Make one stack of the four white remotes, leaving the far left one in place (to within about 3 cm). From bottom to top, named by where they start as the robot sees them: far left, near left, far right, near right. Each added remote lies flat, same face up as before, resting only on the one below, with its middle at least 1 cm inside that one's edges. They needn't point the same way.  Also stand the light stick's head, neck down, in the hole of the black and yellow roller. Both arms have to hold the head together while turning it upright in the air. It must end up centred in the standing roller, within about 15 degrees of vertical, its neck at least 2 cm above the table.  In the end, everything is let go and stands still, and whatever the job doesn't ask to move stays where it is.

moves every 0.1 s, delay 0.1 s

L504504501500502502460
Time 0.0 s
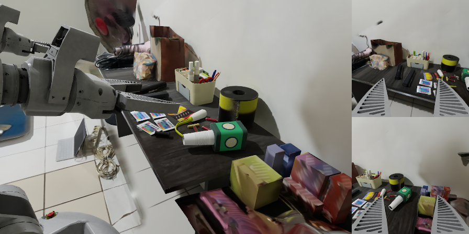C528 R491552371571535561565502424119e356504281 L405553468570536561566501424119e293505353

L508508503501505503460
L516513506502512508464e480532546
L523519507502518512488e478544569
L531517506503523514495
L531516508503525515500
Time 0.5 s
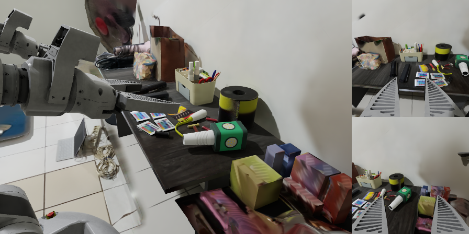C528 R491552371571535561565502424119e356504281 L412563470576548545545511411063e288517376

L529515510504526516500
L528512511504526517500
L526512512504526517500
L525511515505526517500
L523513514505526517500
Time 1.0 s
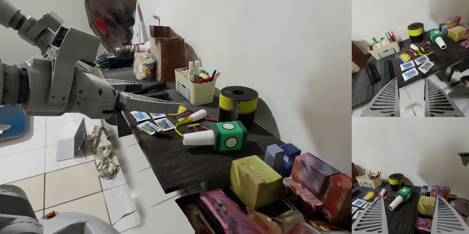C528 R491552371571535561565502424119e356504281 L425573473571570510494520402063e294522428

L522511517506526517500
L522510518506526517500
L523507523506525517500
L524504528507523515500
L528500531507524514500e570460548
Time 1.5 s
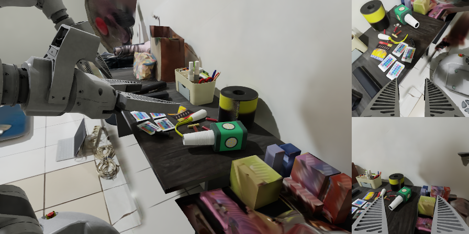C528 R491552371571535561565502424119e356504281 L433586473543589485445512418063e318504466

L531498531507522512500e570471537
L532498530506521511500e572472530
L538502527505521510500e579466524
L542505526505520509500
L548518525504512503500
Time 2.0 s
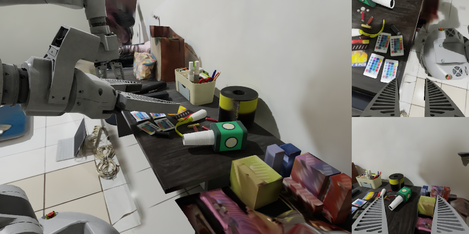C528 R491552371571535561565502424119e356504281 L442598481511597478417497445063e351493478

L552532522503504498500
L534549509e552511485
L524549502e548510482
L518530504
L511519499
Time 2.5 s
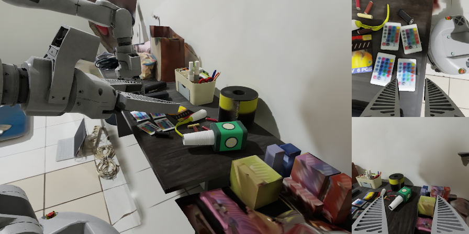C528 R491552371571535561565502424119e356504281 L458617488512597481415500447063e377494475

L505510497
L501505497
hold
hold
hold
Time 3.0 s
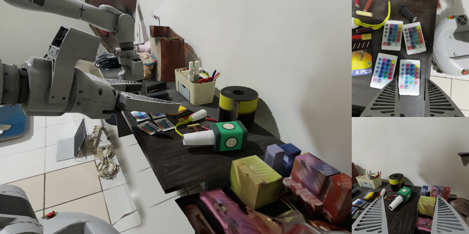C528 R491552371571535561565502424119e356504281 L459619488512597481415500448063e381495472

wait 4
L501502501
L502504501500498500500
L502505501
L501503501
L502502500499499500500
L502504500499498499500
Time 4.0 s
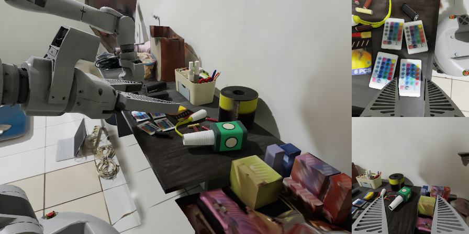C528 R491552371571535561565502424119e356504281 L460622488512597481416500446063e383495471

L503504500e508495498
L501502500e508493498
L505497506
L503500503
L502502500
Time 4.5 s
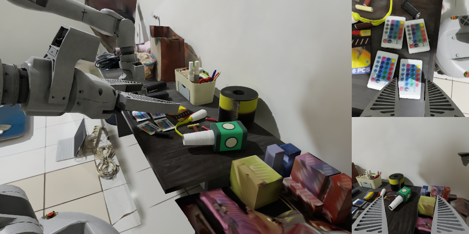C528 R491552371571535561565502424119e356504281 L460624489513597480417500445063e385495470

L501503500
L501503499
L501502499
L500500499500499500476
L500500499500499500477
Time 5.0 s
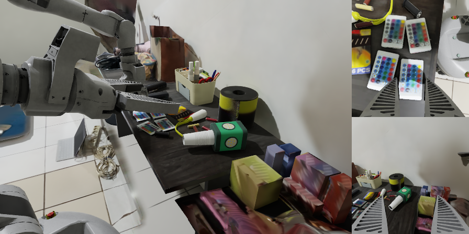C528 R491552371571535561565502424119e356504281 L461625488513597480417500445051e386495470

L499500501500499501490e504496499
L499500501500500500490e505496499
L500500500500500500490
hold
hold
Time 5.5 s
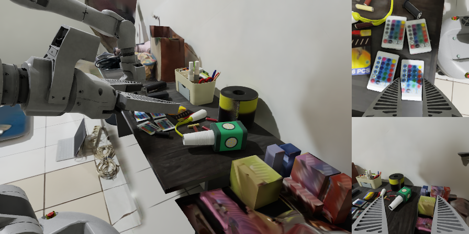C528 R491552371571535561565502424119e356504281 L461625488514597480417500444050e387494470

hold
hold
L499496500
L499493500
L500490501
L500489502
